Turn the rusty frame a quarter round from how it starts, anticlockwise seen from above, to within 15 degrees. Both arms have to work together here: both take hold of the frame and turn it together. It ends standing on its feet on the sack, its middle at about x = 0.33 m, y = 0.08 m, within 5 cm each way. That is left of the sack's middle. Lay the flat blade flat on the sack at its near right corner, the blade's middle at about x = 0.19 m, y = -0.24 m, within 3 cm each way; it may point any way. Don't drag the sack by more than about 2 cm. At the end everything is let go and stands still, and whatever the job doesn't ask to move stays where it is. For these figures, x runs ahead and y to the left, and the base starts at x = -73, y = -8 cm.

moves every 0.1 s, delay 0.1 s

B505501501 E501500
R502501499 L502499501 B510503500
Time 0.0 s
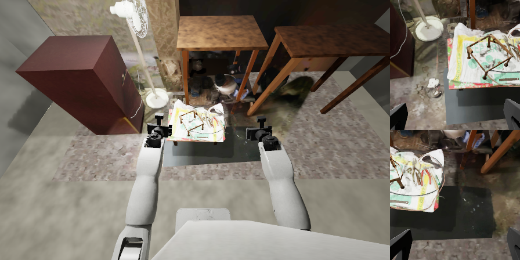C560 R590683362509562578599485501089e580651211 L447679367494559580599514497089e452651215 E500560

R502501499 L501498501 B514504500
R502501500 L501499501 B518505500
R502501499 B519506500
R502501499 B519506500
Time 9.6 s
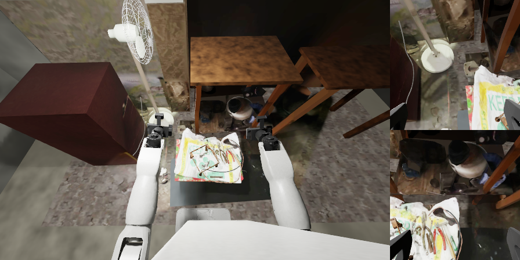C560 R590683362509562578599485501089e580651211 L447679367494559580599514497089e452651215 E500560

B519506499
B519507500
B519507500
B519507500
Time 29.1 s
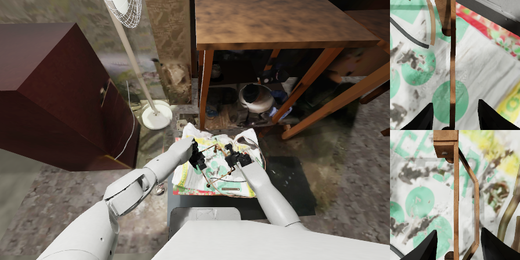C560 R554737333478589541588501547039e587650212 L504738316522588458412499452039e438638260 E500560

R498509500500500500463 L502508500500500500463
R498507501500500500468 L502505501500500500468
R498504501501499500482 L502504501500500500483
R500503502 L500503500
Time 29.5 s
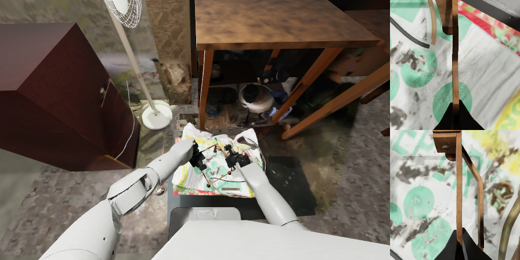C560 R554739333477589540588501547004e586650212 L505740316522588458412500453003e440638261 E500560

R500503501 L499503499
R499503501 L499503499
R500503501 L500503499
R500502500 L500503499
R499499500 L499499499
R499496500 L500496499
R499490500 L499490500
R499484501 L500485501e487498502
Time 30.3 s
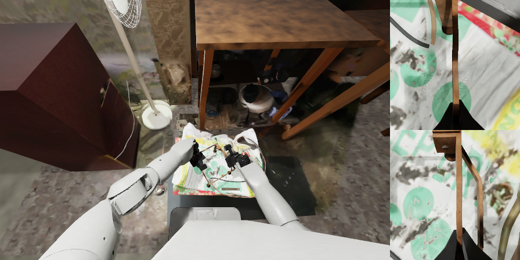C560 R554739333477588541588501548004e586650212 L505739316521588458412499452003e440638261 E500560

R499482502 L500485501e487497502
R499483504 L500485504
R499488504 L500491503
R500493504 L500495503
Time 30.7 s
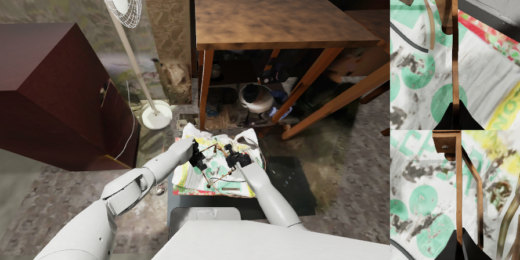C560 R553734332477589540588501548004e588650210 L505735315521588458412498452003e436637261 E500560

R500497503 L500499502
R500497503 L501499502
R500497503 L502499502
R500497503 L501499502
R500498503 L500499502
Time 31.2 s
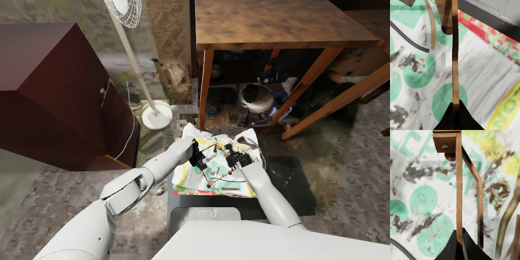C560 R553733332478589540588501548004e588650210 L505734315521588458412499452003e435637261 E500560

R499499503
R499500502
R499501502
R499501502
R499501502
hold
L500502500
L500502500
L500503499
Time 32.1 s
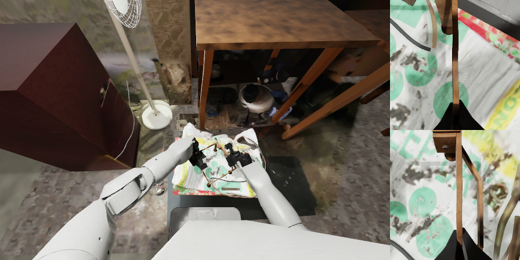C560 R554733333477589541588501548004e588650211 L505733316521588458412499453003e435637261 E500560

L500503500
L500502500
L499502499
L499503499
L500503499
L500502499
hold
L500502499
L501502499
R499501501 L501501498500499499497
R498500502500498499496 L501501498500497499497
R496498505500494499496 L502498495500493499497
R495498508499490499496 L504497492500489499497
R492499511499485500496 L505498487500484499497
R491500514500482499496 L505500486500481499497
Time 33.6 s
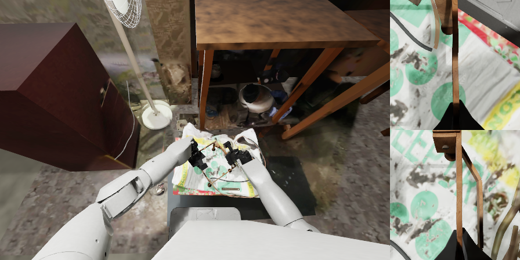C560 R552731336474588539583500556004e592649215 L505732314525588460417498444003e432637257 E500560

R490501514500481499496 L507501485500480499497
R488502514499481499496 L507502485500480499497
R487501515499481500496 L507502486500480500497
R487500516500481500496 L509501488500480499497
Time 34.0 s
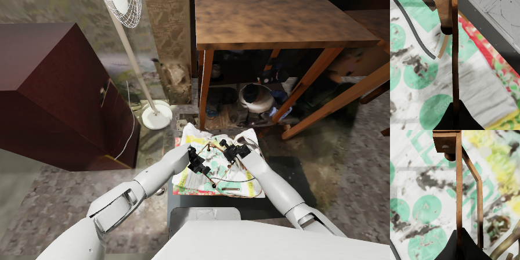C560 R547731341465589530565500576004e599646228 L508732307535588468435498424004e427640247 E500560

R486500514500481500496 L509501489500480500497
R485501512500481499496 L509502489500480500497
R484501511499481499496 L510502489500480499497
R483501511499482500496 L510502491500480500497
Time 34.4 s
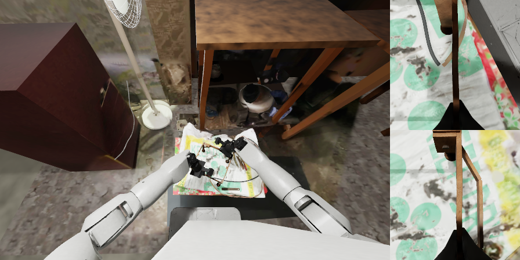C560 R540731346458589520542500591004e600642241 L512732303542588479458498409004e425643237 E500560

R482501510499482500496 L510502493500480500497
R482502508499482499496 L511502494500480500497
R483501507499482499496 L512502495501480500497
R482502506499482500496 L512502495500480500497
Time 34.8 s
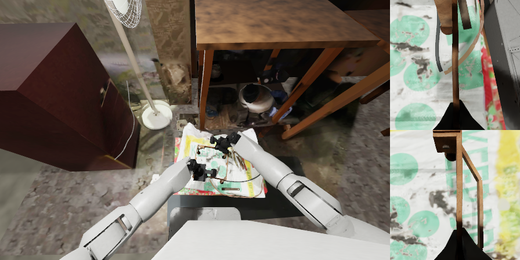C560 R532731349454588507516500599004e597639253 L516732300546588491483498401004e427645227 E500560

R481502504499482499496 L512502497500480500497
R481502504499482499496 L512502498500480500497
R481502503499481499496 L513502500500480500497
R481502501499481499496 L513502501500480500497
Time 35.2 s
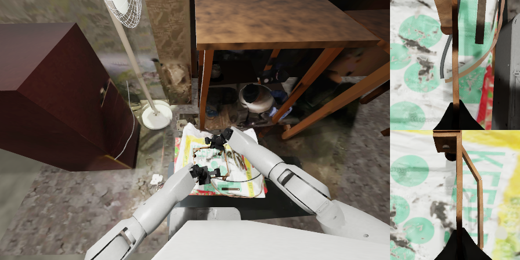C560 R524731350453588495489500599004e590636263 L521732299547588503510498401004e432648216 E500560

R481502500499481499496 L513502501500480500497
R480502497499481499496 L514502502500480500497
R485506496499485499496 L512505502500483500497
R488508496499488499496 L510507502500486500497
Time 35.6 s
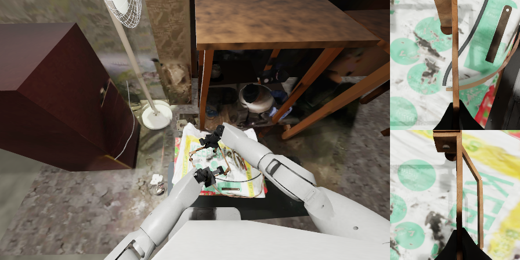C560 R515731350456588483463499593004e580632272 L526732300544589516536499407004e442650207 E500560

R493512496499492499496 L506509502500491500497
R496512498499495499496 L504511501500494500497
R500514499 L502512501500497500497
R502513500 L500512501
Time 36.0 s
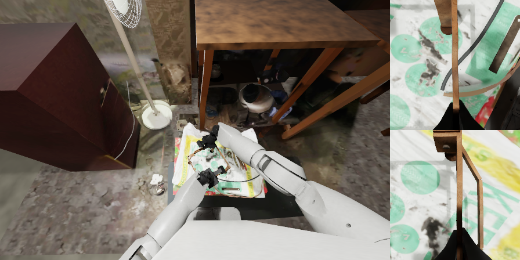C560 R512734349458588478453500588004e573631275 L529735300541589520546499411004e449651203 E500560

R503512500 L499511502e509502498
R503509500 L498508502e508502497
R503508500 L499507502
R503510498 L499508501
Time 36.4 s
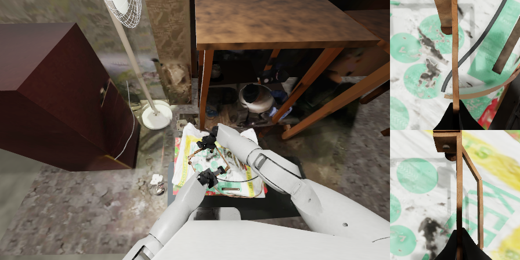C560 R512737349458588478453500588004e569630276 L529738300541589521546499411003e452651203 E500560

R503509499 L498507502
R502508500 L498506502
R502508500 L498506502
R503506501 L498505502
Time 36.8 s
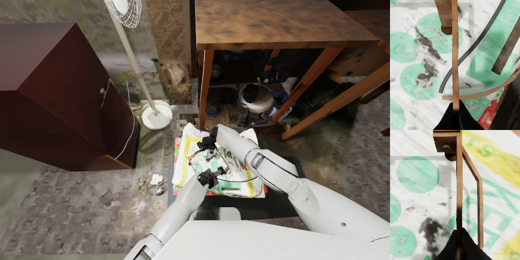C560 R512739349458588477453500588004e567629277 L529740300542589521546499411003e453651203 E500560

R503505500 L497505501
R502505499 L498505500
R503505499 L498504500
R503505499 L498504500
R503505499 L498504500
R502504499 L498504500
R502504499 L498503500
R502503499 L499503499
R501503499 L499503499
R501503499 L499503500
R501503499 L499503500
R500503499 L499503500
R500503499 L499503499
R501502500 L499503499
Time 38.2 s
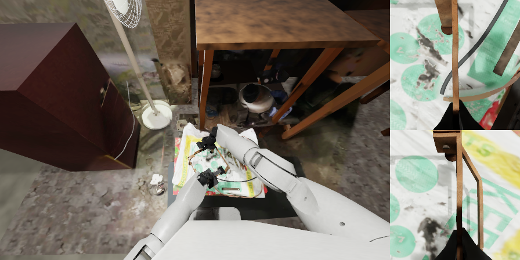C560 R512739349459588478453500588004e566629277 L529740301542588521547499412003e453651203 E500560

R501502500 L499503499
R500502499 L499502500
R500502499 L499503499
R501502500 L499503500
R501502500 L499502500
R501502500 L499502500
L499503499
R501502500 L499503499
R501502500 L499502500
R501502500 L499502500
R501502500500500499530 L499502500500500500531
R501502500500500499530 L500502500500500500531
R500494501500500500524 L501493501500500500524
R497486500500500501505 L504482503501500499506
R500477496500501500500 L492468502
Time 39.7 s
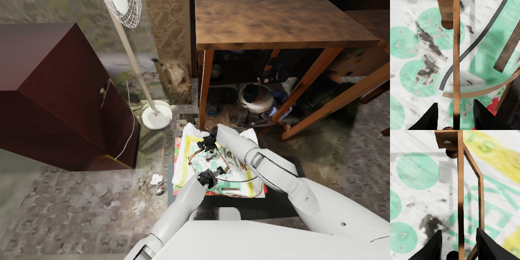C560 R513738349460589478453501588032e568630277 L528740300540589520548498412033e452651203 E500560

R504483494 L491477501
R509481490500501499500 L481475499
R511488486500502498500 L472483497
R510493485501503499500 L466484497
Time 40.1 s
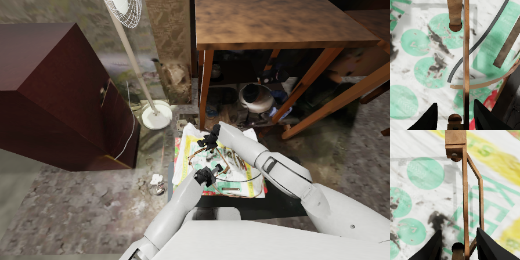C560 R514729347461590479454501589032e580632273 L524729301541589521548499412033e447650201 E500560

R511501484500503498500 L460493498e477496486
R506504488 L475498497e489498489
R505502488500501499500 L480497495
R507500487501502498500 L479494494
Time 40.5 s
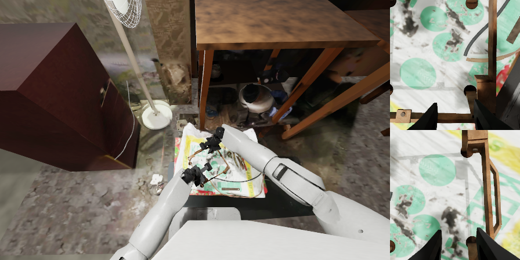C560 R519729342463591480458502591032e588634267 L508727302539590522549500413033e438648197 E500560

R507499484501503498500 L468491497
R508504488 L472497499
R510505488500502498500 L474497499
R509502488501502498500 L474493499
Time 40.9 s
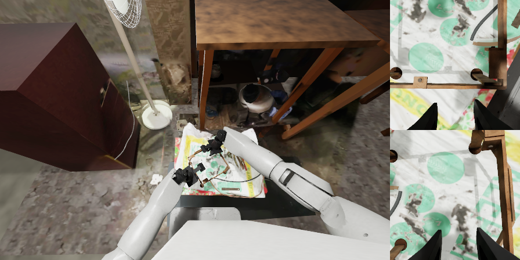C560 R522728338465592482461503592032e594635263 L497725301539590522549500413033e431646195 E500560

R508500485501502498500 L470492496
R506502489 L476497496e488496491
R513504483501503497500 L483498499e493498493
R517502476502505495500 L494497497
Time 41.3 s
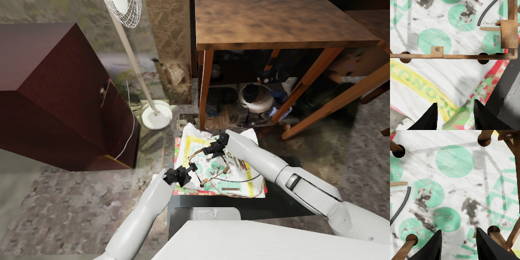C560 R525728334468593484464503593032e600636258 L486723301539590522549500413033e425644193 E500560

R517502473501505496500 L498496496
R522505470500505495500 L498498497
R523503471501506495500
R523500469502506495500 L503498500
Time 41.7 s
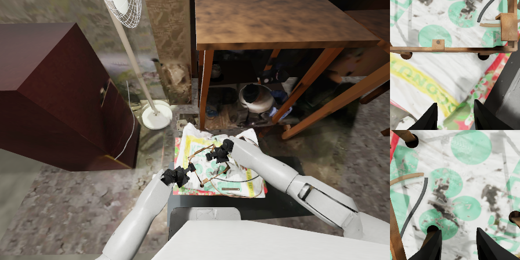C560 R533728324474596488472504596032e608636250 L485722300540589521548499413033e424643192 E500560

R515503479501503497500 L503498501
R516504477500503496500 L502500500
R518502476501505495500
R519499470502506495500
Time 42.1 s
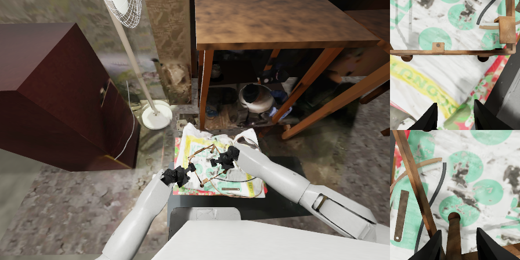C560 R540728315479598492478504598032e616635242 L486721300541589522548499412033e424643192 E500560

R515504476500503497500
R517506476500503496500
R519504476501505495500
R519502471502506495500 Le505503497
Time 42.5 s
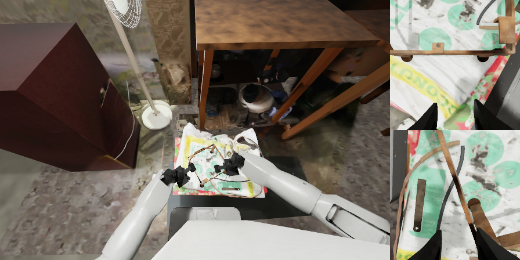C560 R548728307485599495485503599032e623633235 L486721300541589522548499412033e424643191 E500560

R520517469500505495500 Le506503497
R519528472500505495500 L500502500
R515532477500505496500 L503501500
R510533479500504497500
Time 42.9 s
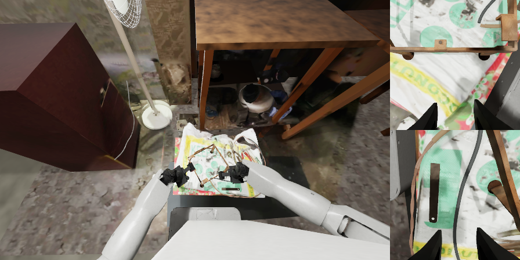C560 R556734297492600498492502600032e627633227 L485721300541589522548499412033e425643191 E500560

R509535482500504497500
R508533485500503497500
R503523489 L499502501
R501519491500502499500 L499502500
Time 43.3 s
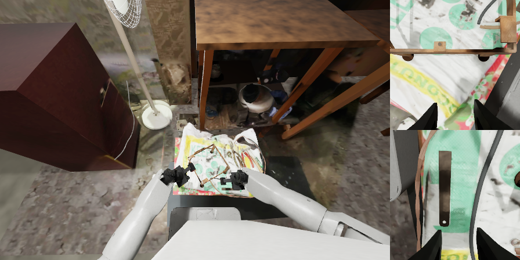C560 R561745291497600498497502600032e624635222 L485721300541589522548499412033e425643191 E500560

R502518493501502499500 L500502500
R501517492500502499500 L500502500
R501515491499501499500 L500502500
R500513494500501499500 L500502500
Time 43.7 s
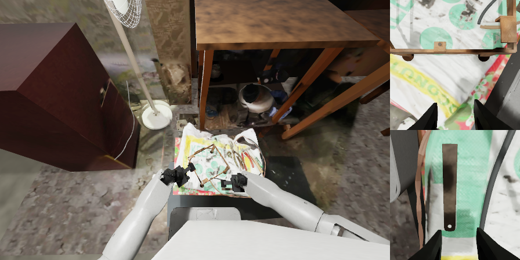C560 R563751289499600499500501600032e622637220 L485721300541589522548499412033e425644191 E500560

R499511496e492507493 L500502500
R497508496e493506493 L500502500
R496508494 L500502500e505503497
R497508494500501500500 L500502500e506503497
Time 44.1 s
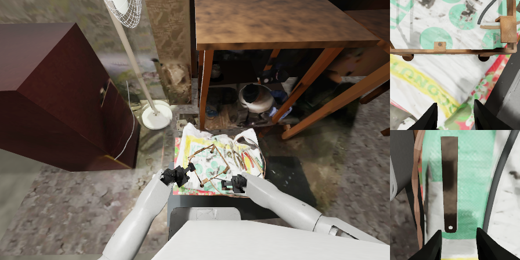C560 R564754288501600500501500600032e620638219 L485721300541589522548500412033e425644191 E500560

R499509495 L501502498
R498509495 L500502499
R498506497 L499502500
R497503499 L499502501
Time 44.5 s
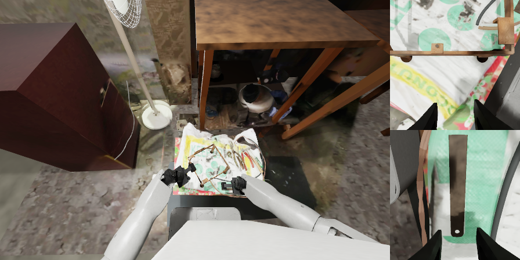C560 R564756286501600500502500600032e619638218 L486721300541589522548499412033e427644190 E500560

R496502500
R496502500
R496502500
R497502500
R498502500
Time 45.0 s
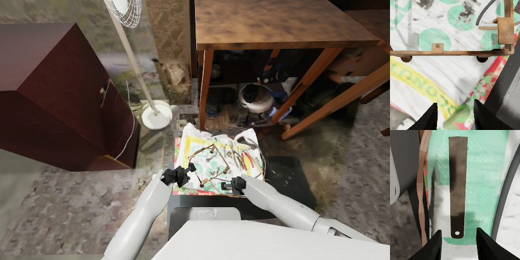C560 R564756286501600500501500600032e619639218 L486721300541589521548499412033e427644190 E500560

R500502500
R500502500
hold
R500502500
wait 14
R500505500
R500508499
R500508499
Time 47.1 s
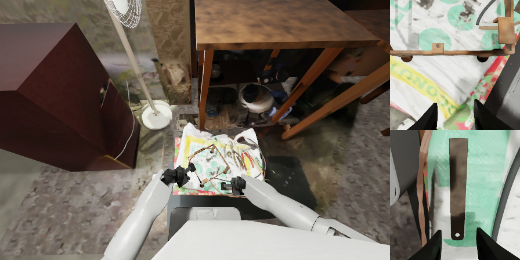C560 R564757286501600500501500600033e618639218 L486721300541589521548499412033e427644190 E500560

R499508499
R499509500
R499509500
R499508500
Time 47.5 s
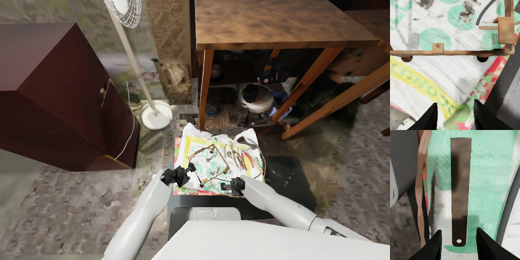C560 R564760286501600500502500600033e617640218 L486721300541589521548499412033e427644190 E500560

R499508501
R499507501
R499508501
R499508501
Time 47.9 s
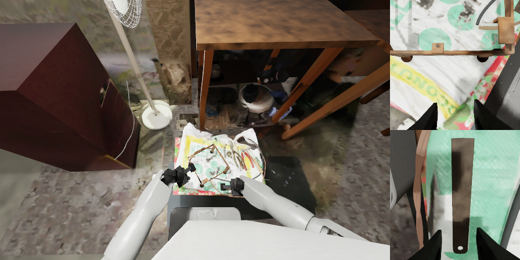C560 R564763285501600500502500600033e615641218 L486721300541589521548499412033e427644190 E500560

R500508501
R499508501
R500509502
R499508501
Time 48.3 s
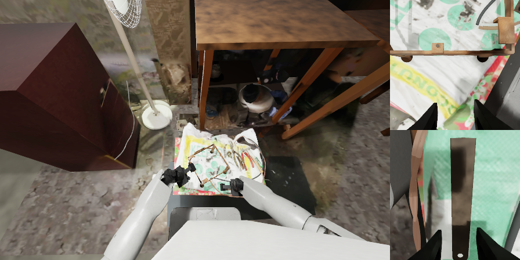C560 R564765286501600500502500600033e613641218 L486721300541589521548499412033e427644190 E500560

R499507501
R499508501
R500508501
R500500500
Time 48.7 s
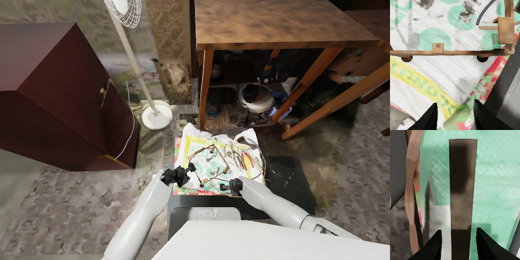C560 R564767286501600499502501600033e612642219 L486721300541589521548499412033e427644190 E500560

R500500500
hold
hold
R501501500500500500467
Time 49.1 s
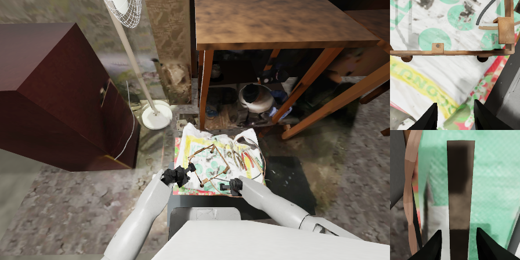C560 R564767286501600500502500600033e611642219 L486721300541589521548499412033e427644190 E500560

R500501500500500500467
R500502500500500500481
R500502500499500500483
R500502500499500500483
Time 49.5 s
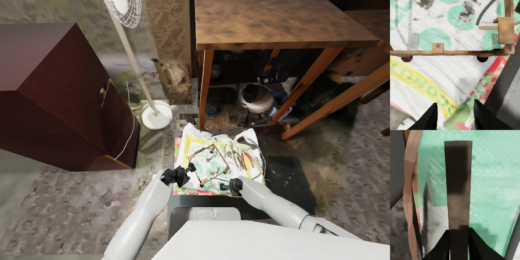C560 R563767286501600500502500600018e612642219 L486721300541589521548499412033e427644190 E500560

R500501500500500500483
R500498499
R500494499
R500488500
R502486499
R503487499
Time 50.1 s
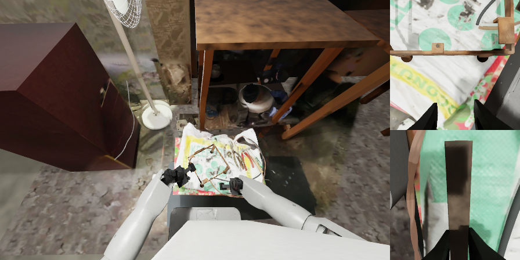C560 R563763287500600500501500600018e614641219 L486721300541589521548499412033e427644190 E500560

R503490499
R502496498
hold
R501502499
